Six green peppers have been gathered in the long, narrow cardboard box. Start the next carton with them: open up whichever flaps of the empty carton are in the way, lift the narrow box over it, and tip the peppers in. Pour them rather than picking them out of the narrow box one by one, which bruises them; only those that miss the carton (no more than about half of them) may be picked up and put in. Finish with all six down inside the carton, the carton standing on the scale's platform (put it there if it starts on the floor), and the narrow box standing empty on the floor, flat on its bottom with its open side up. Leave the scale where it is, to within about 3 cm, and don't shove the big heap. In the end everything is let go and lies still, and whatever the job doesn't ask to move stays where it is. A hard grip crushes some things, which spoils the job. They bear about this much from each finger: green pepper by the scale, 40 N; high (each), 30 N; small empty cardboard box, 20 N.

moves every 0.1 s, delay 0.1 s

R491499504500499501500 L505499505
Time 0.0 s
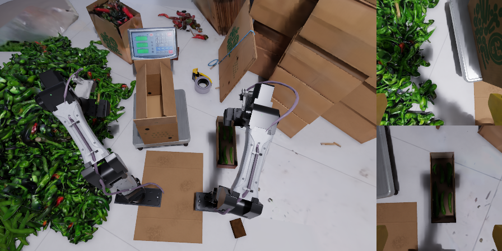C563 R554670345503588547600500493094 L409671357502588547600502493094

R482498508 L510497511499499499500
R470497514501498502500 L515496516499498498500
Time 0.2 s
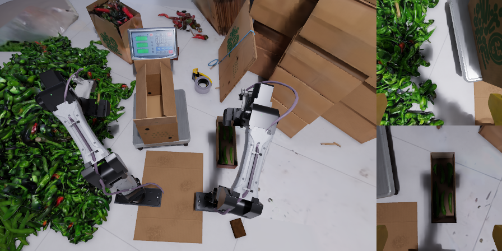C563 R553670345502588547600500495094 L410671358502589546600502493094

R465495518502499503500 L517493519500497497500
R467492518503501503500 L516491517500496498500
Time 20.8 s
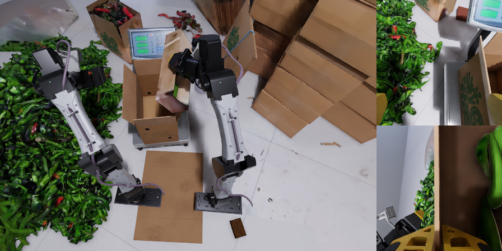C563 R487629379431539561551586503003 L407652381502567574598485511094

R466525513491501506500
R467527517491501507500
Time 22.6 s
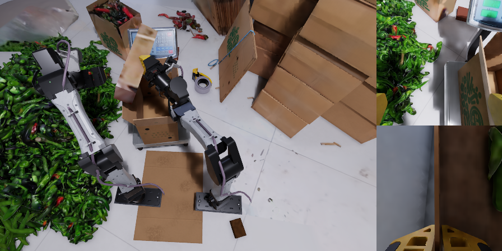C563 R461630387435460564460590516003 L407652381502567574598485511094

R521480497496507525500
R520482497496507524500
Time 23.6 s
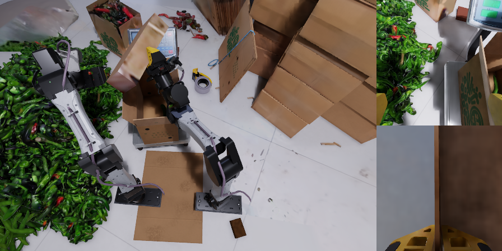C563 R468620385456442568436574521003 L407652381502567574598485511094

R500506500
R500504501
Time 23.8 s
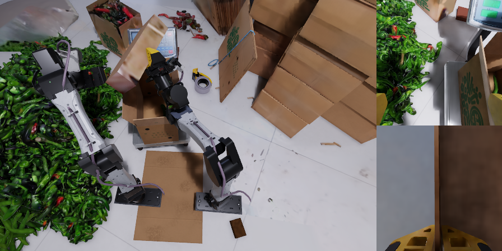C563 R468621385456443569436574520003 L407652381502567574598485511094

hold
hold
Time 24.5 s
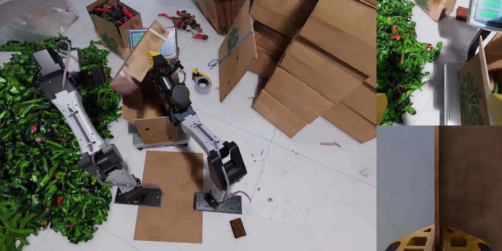C563 R471623384452451573441579514003 L407652381502567574598485511094

R540497487499497476500
R535503487499496473500
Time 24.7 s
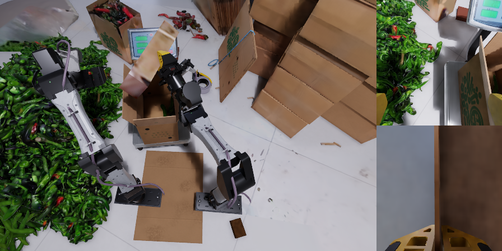C563 R480621382448459575449585512003 L407652381502567574598485511094

R531510488499495472500
R529513488499494472500
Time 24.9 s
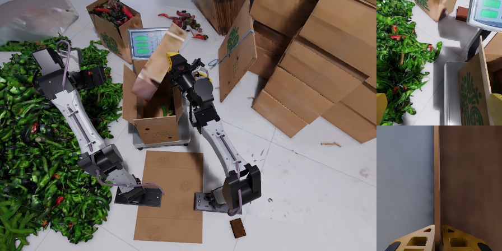C563 R487622380443469577460591507003 L407652381502567574598485511094

R529512488500494472500
R529507486503493473500
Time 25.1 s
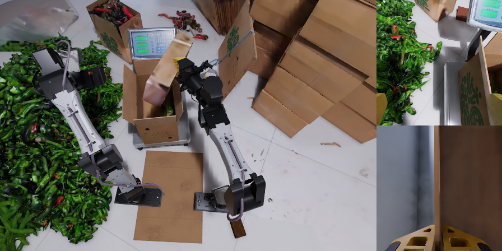C563 R493628379439484578473596499003 L407652381502567574598485511094

R529504485505493473500
R529506485506493472500
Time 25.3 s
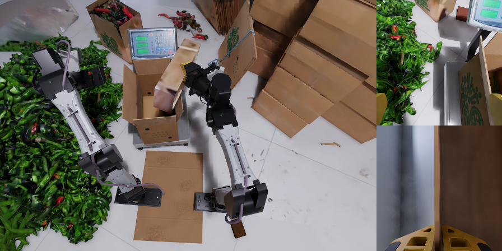C563 R499632378437497577486599493003 L407652381502567574598485511094

R527511486506493473500
R525514489507493473500
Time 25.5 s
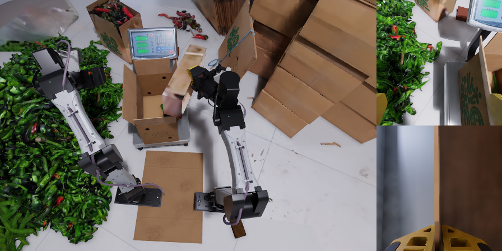C563 R504636375436508576499599489003 L407652381502567574598485511094

R517507492508493479500
R516509494509493480500
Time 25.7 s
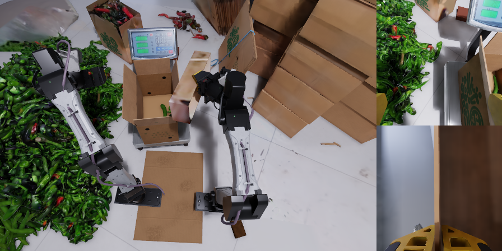C563 R508641373436518574511598486003 L407652381501567574598485511094

R517515495507494480500
R517517497505495481500
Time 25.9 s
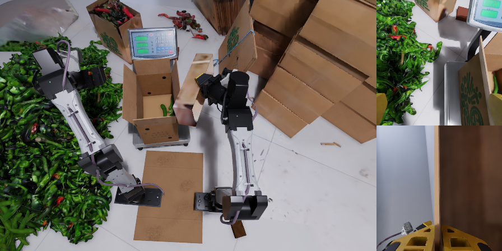C563 R510643372436522573518597487003 L407652381501567574598485511094

R517520498506495481500
R517524499506495481500
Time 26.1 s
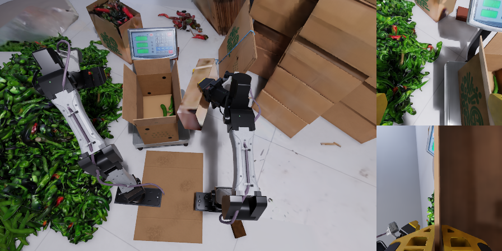C563 R513648371437529572527595485003 L407652381501567574598485511094

R517529499505496481500
R517538499502496481500
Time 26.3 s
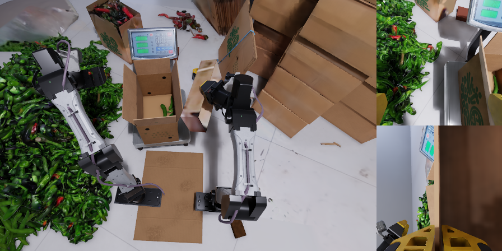C563 R516652370439535572538592488003 L407652381501567574598485511094

R519544499500497480500
R520545501500498480500
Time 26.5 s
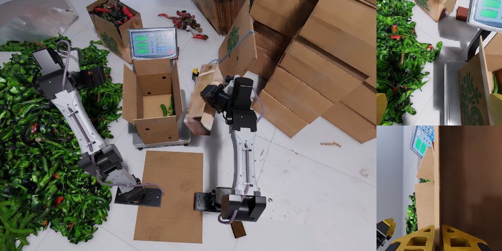C563 R518658369441540570546588488003 L407652381501567574598485511094

R521545501501498479500
R521546500500498479500
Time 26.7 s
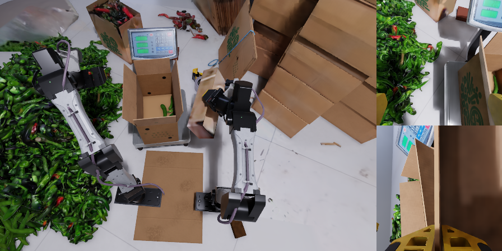C563 R520665369444546569554583487003 L407652381501567574598485511094

R522546498500498479500
R517532499500499485500
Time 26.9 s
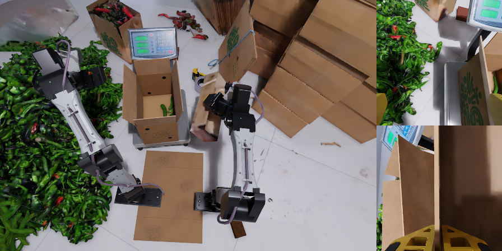C563 R522671368447551568560579487003 L407652381501567574598485511094

R517532499500499485500
R518535499500498484500
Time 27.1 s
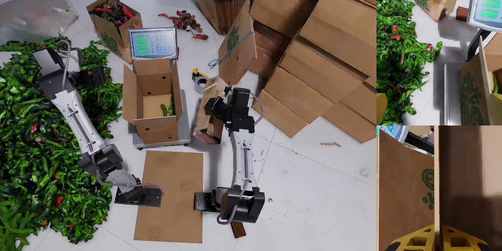C563 R524678368452556567567573487003 L407652381501567574598485511094

R521544499499498482500
R517533501499498486500
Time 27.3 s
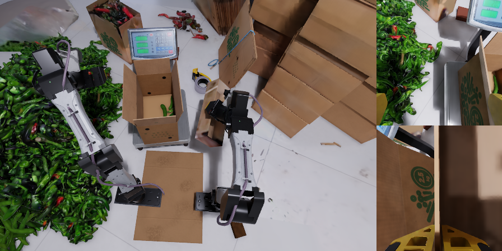C563 R526683367456560566572568487003 L407652381501567574598485511094

R517533500499498485500
R518536501499498484500
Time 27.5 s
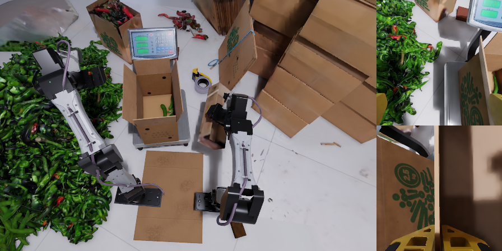C563 R527688366459563565576564486003 L407652381501567574598485511094

R520546499498498482500
R516535499498499486500
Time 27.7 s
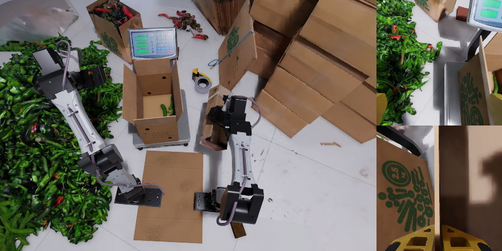C563 R530694366464567565581557487003 L407652381501567574598485511094

R516536499497498486500
R517539499498498485500
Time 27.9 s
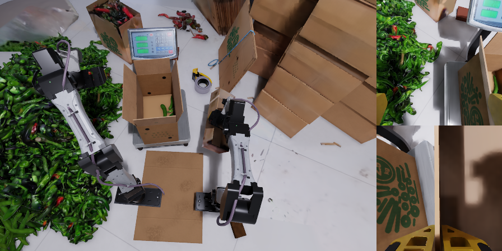C563 R531698365467569564584552487003 L407652381501567574598485511094

R518548498496497483500
R515540497495497486500
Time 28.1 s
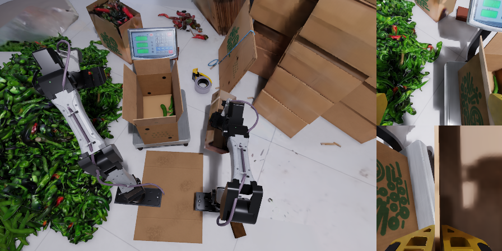C563 R533702365471570565587547488003 L407652381501567574598485511094

R514541497495497485500
R514544498496497484500
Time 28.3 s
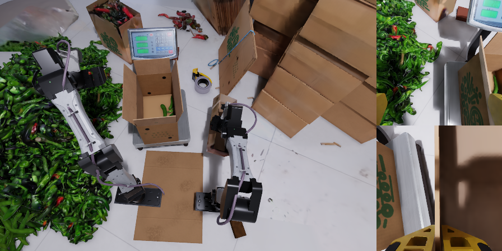C563 R535709364477574563591539488003 L407652381501567574598485511094

R516552495494497483500
R512543494493497486500
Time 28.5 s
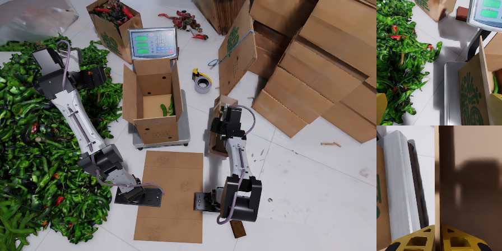C563 R537715364482575564594533489003 L407652381501567574598485511094

R511542494494496486500
R512543497496495485500
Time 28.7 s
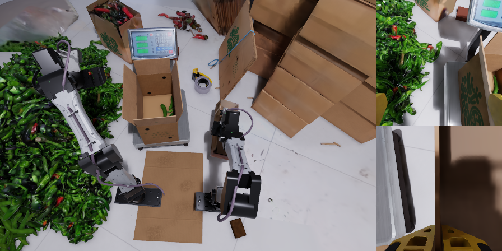C563 R539720363485578561595527488003 L407652381501567574598485511094

R513552493494495483500
R510544491492496486500
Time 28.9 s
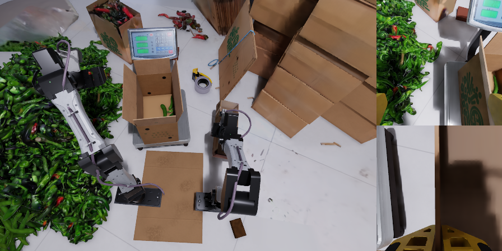C563 R541726363491578562598520490003 L407652381501567574598485511094

R510543491492497487500
R511543495495497486500
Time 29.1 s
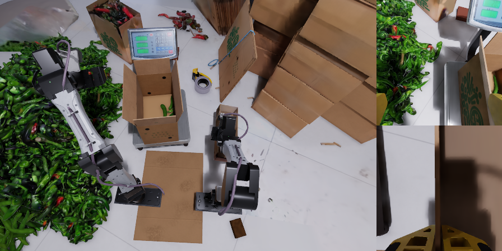C563 R542732362494580559599514491003 L407652381501567574598485511094

R509539493494497489500
R507543490492497491500
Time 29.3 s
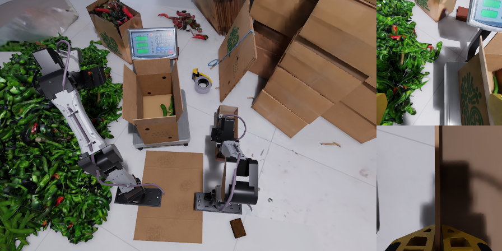C563 R543736363498579561599509492003 L407652381501567574598485511094

R506543494495498493500
R504545494494498495500
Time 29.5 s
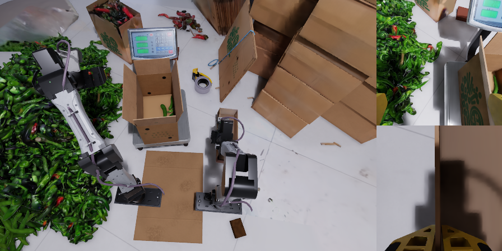C563 R544742362502580560600504492003 L407652381501567574598485511094

R502546489492498496500
R501535491494498497500
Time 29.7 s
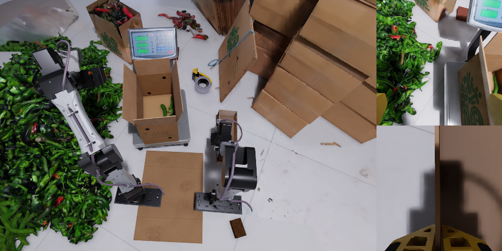C563 R545748362503581559600502492003 L407652381501567574598485511094

R501527493495498498500
R500523493495498498500
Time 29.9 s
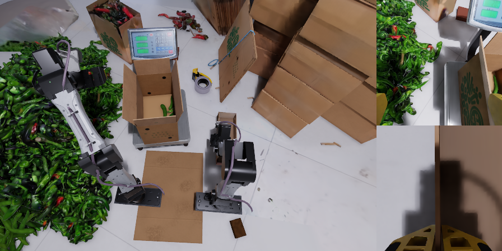C563 R545752362503581558600501492003 L407652381501567574598485511094

R500523494495498498500
R500520493495499498525
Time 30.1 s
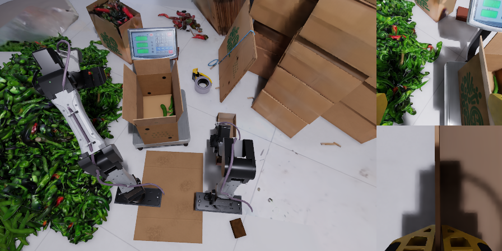C563 R545754362504581559600501493003 L407652381501567574598485511094

R500516493495499499525
R500513493495499499513
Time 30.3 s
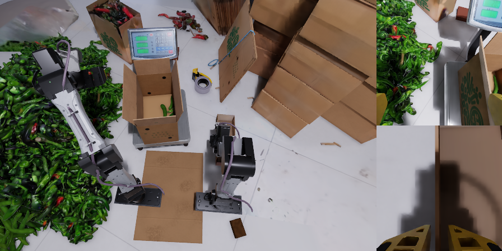C563 R545755362504581558600501493020 L407652381501567574598485511094

R500513493495499499500
R500513493495499499500
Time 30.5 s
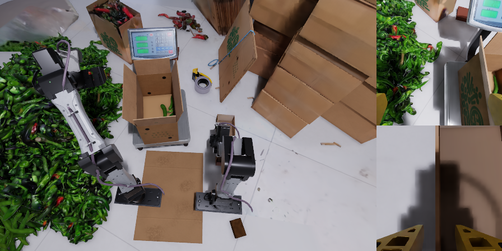C563 R545755362504581558600501493027 L407652381501567574598485511094

R501513493495499499500
R500499494496499499500
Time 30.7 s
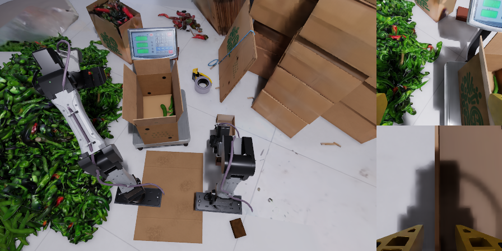C563 R545756361504582557600500493027 L407652381501567574598485511094

R500484496
R501459502501499499529
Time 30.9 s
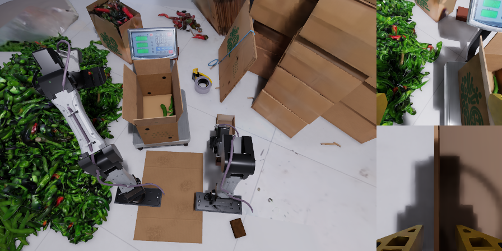C563 R545758358504585552600500493027 L407652381501567574598485511094

R501436512506499499529
R501423519509499499514
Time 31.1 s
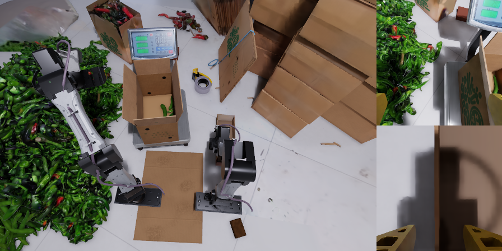C563 R545754355503588548600500493048 L407652381501567574598485511094

R501420520509500500500
R501431517508500500500
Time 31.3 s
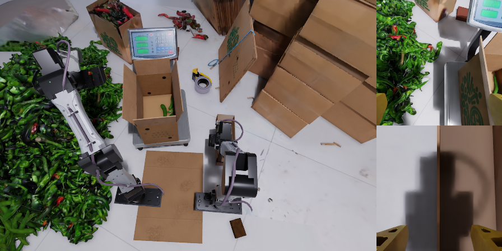C563 R545743356503587549600500494055 L407652381501567574598485511094

R501442514507500500500
R501462511506500500500
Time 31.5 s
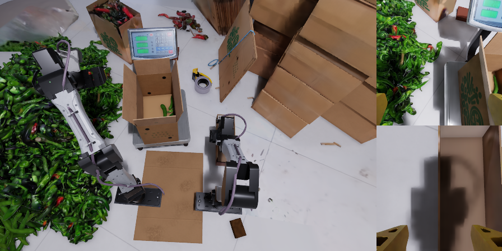C563 R545733357504586551600500494055 L407652381501567574598485511094

R500475510506500500500
R500484508504500500500
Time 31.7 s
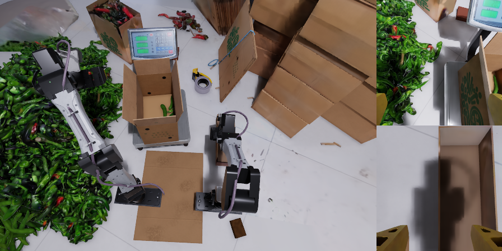C563 R545729358504585552600500494055 L407652381501567574598485511094

R500485507504500500500
R500485507504500500500
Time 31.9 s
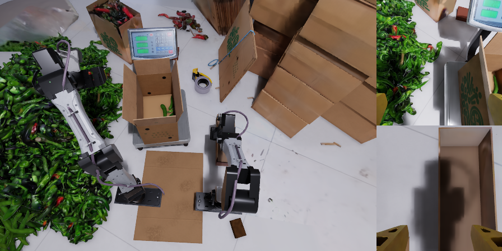C563 R545729358504585552600500494055 L407652381501567574598485511094

R500485508504500500500
R500487507504500500500
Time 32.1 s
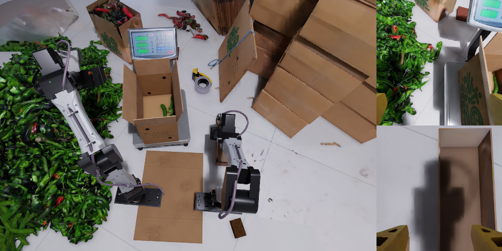C563 R545729358504585552600500494055 L407652381501567574598485511094

R500492504
R500496501
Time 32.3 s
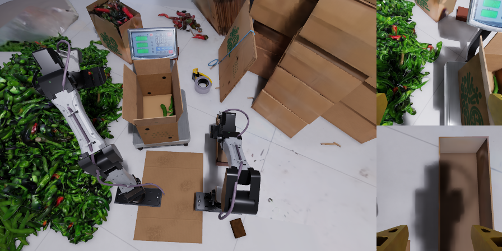C563 R545726360504584555600499494055 L407652381501567574598485511094

hold
hold
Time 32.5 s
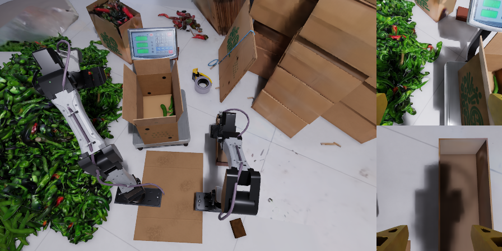C563 R545726360504583555600499494055 L407652381501567574598485511094

hold
hold
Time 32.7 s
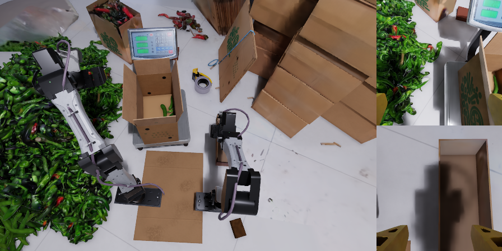C563 R545726360504583555600499494055 L407652381501567574598485511094

hold
hold
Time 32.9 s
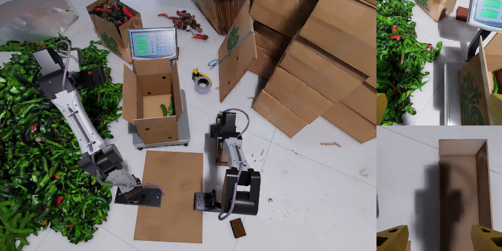C563 R545726360504583555600499494055 L407652381501567574598485511094

hold
hold
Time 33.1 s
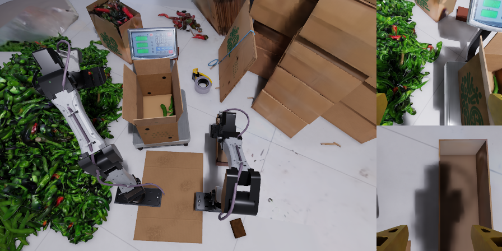C563 R545726360504583555600499494055 L407652381501567574598485511094

hold
hold
